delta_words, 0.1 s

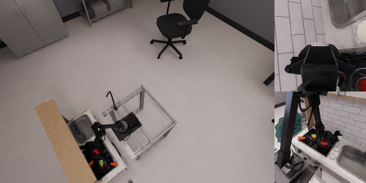R -455 1293 197, -89 44 -12, 42 89 16, 41. Camera 1350, 0 87 49, 100 0 0

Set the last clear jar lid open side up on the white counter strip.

R left 3 down 1 away 9 tipaway 14 ccw 13 tipleft 1 close 41
